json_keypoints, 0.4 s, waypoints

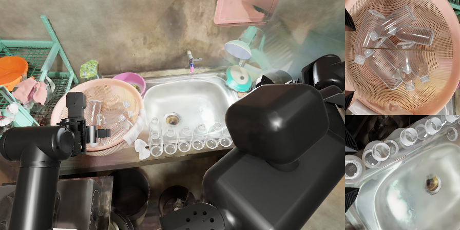R 208 -294 206, 41 23 -88, 50 -87 0, 52. L 491 263 274, 46 -32 -83, -58 -82 -1, 80. Camera -4 316 972, 45 -38 -81, -63 -78 2
{"right": {"points": [158.9, -322.0, 312.1, 189.7, -262.8, 206.1, 225.6, -325.3, 206.2]}, "left": {"points": [436.1, 300.9, 373.6, 461.9, 222.0, 273.5, 519.8, 304.0, 274.0]}}

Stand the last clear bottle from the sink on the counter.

{"right": {"points": [159.5, -343.6, 358.2, 182.6, -272.3, 252.0, 233.1, -358.4, 252.1]}, "left": {"points": [436.7, 301.8, 373.5, 462.4, 223.2, 273.2, 520.4, 304.5, 274.1]}}
